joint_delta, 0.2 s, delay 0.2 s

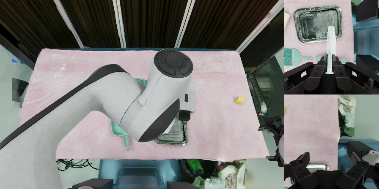R joints -13 -44 -20 -154 -15 111 22, 266 -434 298, -2 1 -100, -100 -2 2, 85. L joints -18 -15 -23 -132 -7 117 14, 349 -62 302, -1 1 -100, -100 9 1, 9. Camera 195 -17 850, 39 2 -92, 4 -100 -1

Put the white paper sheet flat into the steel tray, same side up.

L481521448500498532400492
